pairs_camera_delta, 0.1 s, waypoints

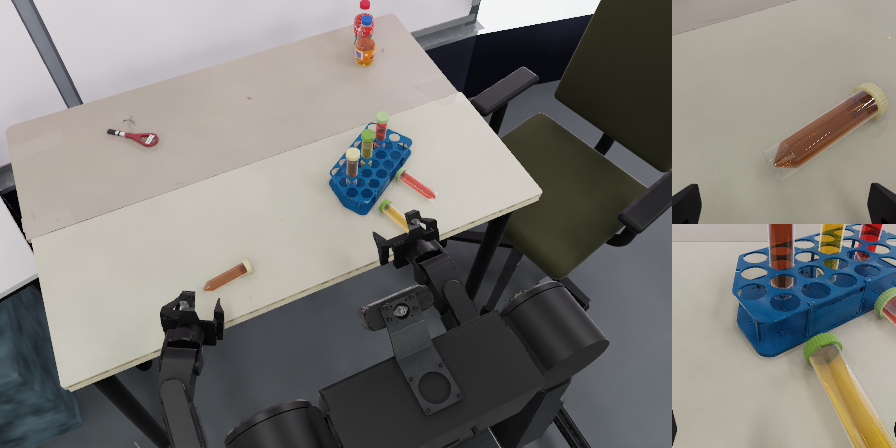R 136 10 1348, -41 -52 75, 90 -35 25, 99. L -290 166 1245, 1 -57 82, 100 8 4, 78. Camera 1205, 0 -56 -83

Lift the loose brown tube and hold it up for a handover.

R: grip=-1 | L: position x=-11 y=-2 z=+7 rotation rx=-2.1 ry=+2.6 rz=+6.8 grip=-6
